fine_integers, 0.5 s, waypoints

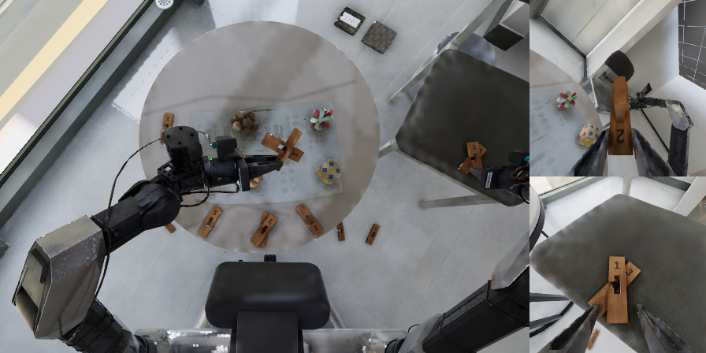R 423 -556 490, 43 -4 -90, 4 -100 6, 45. L 410 -10 648, 20 -96 -19, -57 -27 78, 25. Camera 302 0 1161, 15 2 -99, 0 -100 -2
42312,-55603,49025,30092,866,6864,4472,41014,-1044,64818,17584,-4053,6255,2459

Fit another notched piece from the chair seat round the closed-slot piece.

42361,-55636,47816,30227,836,6760,8,41016,-1030,64804,17576,-4048,6240,0
